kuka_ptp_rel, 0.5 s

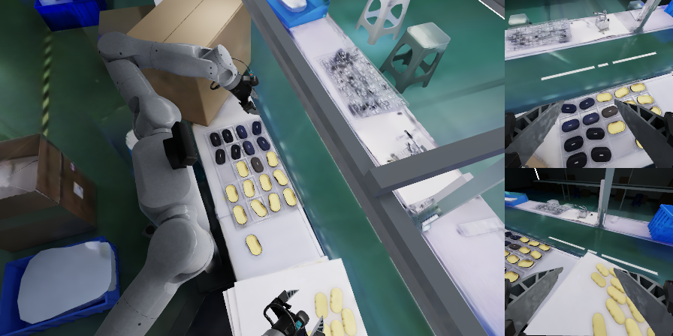R joints 14 56 -9 -128 53 32 50, 256 -398 274, 75 32 -59, 39 -92 0, 82. L joints 33 19 -38 -133 -118 51 19, 355 305 279, 55 -15 -82, -25 -97 1, 83. Camera 96 -401 1087, 16 48 -86, 95 -32 0

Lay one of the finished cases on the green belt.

R: PTP_REL {A1 -0.10, A2 -8.04, A3 -2.28, A4 1.22, A5 1.81, A6 0.02, A7 -3.15}
